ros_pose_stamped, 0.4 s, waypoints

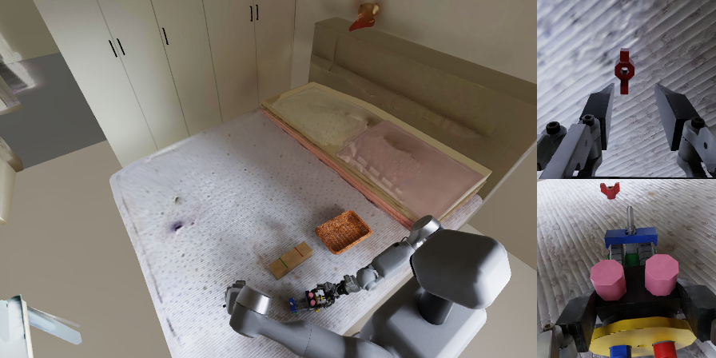R 340 51 80, 37 78 -50, 90 -43 1, 64. L 455 368 85, 0 0 -100, -59 -81 0, 34. Camera 41 520 1495, 56 -40 -73, -58 -81 0
right_pose: {position: {x: 0.3402, y: 0.0513, z: 0.0797}, orientation: {x: -0.729, y: -0.466, z: -0.425, w: 0.266}}
right_gripper: {position: 0.0639}
left_pose: {position: {x: 0.4549, y: 0.3676, z: 0.0855}, orientation: {x: 0.951, y: -0.308, z: 0.002, w: 0.002}}
left_gripper: {position: 0.0342}

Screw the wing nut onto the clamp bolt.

right_gripper: {position: 0.0439}
left_pose: {position: {x: 0.4578, y: 0.3740, z: 0.0681}, orientation: {x: 0.951, y: -0.310, z: 0.002, w: 0.002}}
left_gripper: {position: 0.0351}
